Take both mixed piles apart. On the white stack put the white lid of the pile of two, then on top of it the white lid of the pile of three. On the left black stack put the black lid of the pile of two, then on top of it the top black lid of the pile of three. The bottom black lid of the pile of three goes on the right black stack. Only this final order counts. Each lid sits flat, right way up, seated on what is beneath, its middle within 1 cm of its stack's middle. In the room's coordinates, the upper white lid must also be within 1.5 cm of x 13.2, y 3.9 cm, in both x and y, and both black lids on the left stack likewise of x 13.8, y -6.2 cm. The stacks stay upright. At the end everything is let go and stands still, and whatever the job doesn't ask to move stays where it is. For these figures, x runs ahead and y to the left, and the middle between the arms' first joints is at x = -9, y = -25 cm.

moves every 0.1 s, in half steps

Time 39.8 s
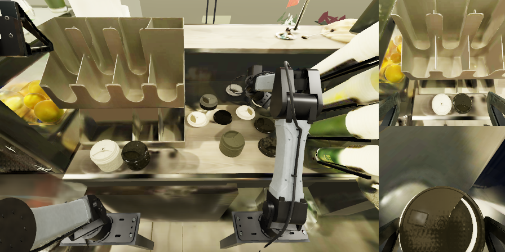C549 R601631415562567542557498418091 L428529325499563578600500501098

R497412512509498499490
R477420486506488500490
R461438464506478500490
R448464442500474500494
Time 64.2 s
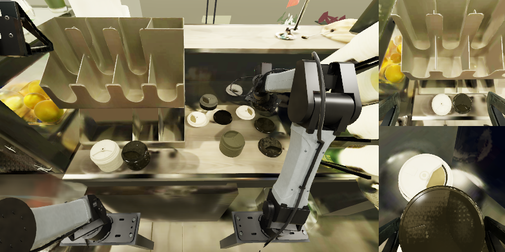C549 R594625399547576546571498430091 L428529325499563578600500501098

hold
hold
hold
R484474491504494500500
R471450482509488499500
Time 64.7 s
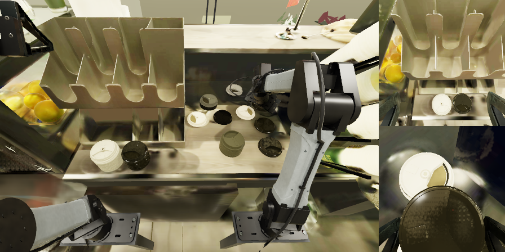C549 R593626398546576545572497431091 L428529325499563578600500501098

R432444455509472499500
R404432444511458500500
R375434425508446501500
R364448414504440502500
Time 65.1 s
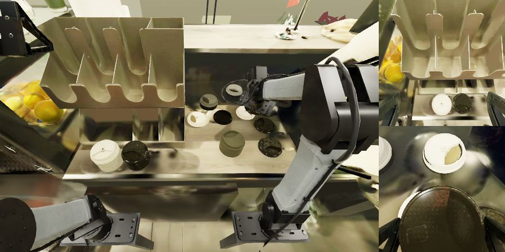C549 R577619387537575555584499446091 L428529325499563578600500501098

R361458400499438502500
R361462396499438502500
R362464394499440502500
R362466394499440502500
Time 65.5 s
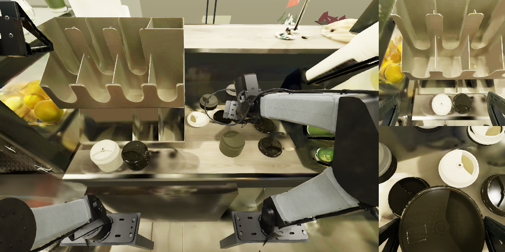C549 R553615369517576563597498476091 L428529325499563578600500501098

R365464397501442503500
R369464397501444503500
R371464398503448503500
R375464399504450502500
